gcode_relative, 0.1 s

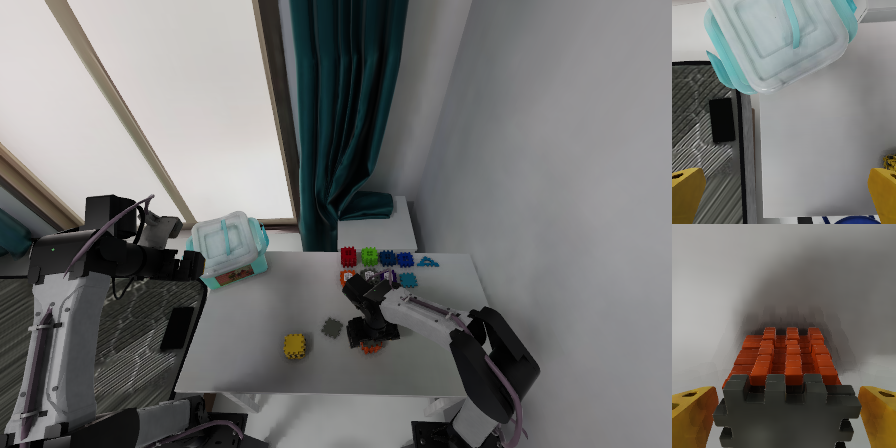R 224 -111 44, -1 0 -100, 22 -97 -1, 78. L 274 352 320, 49 0 -87, -2 -100 -2, 94. Camera -56 -26 840, 67 3 -75, 4 -100 -1

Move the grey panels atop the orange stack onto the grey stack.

T1 G91 G1 X-0.7 Y-0.5 Z4.1 A-0.1 B0.2 C-0.1 S79.9
